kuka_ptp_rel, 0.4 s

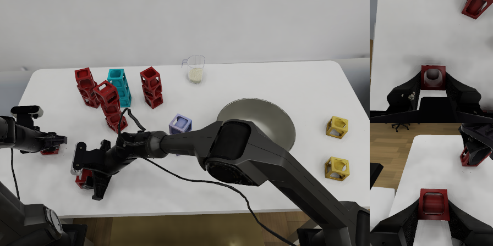R joints 67 144 -104 51 24 -67, 185 281 22, -4 71 -71, 100 5 -1, 44. L joints 30 103 -34 -73 12 95, 290 423 25, 41 3 -91, 7 -100 0, 45. Camera -123 0 695, 59 2 -81, 1 -100 -2

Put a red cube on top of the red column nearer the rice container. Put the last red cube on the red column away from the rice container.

R: PTP_REL {A1 -0.28, A2 -6.36, A3 1.00, A4 -10.24, A5 2.80, A6 12.96}
R: GRIP(19.5)
L: PTP_REL {A1 0.46, A2 -3.13, A3 -0.98, A4 15.83, A5 2.05, A6 -15.80}
L: GRIP(19.7)
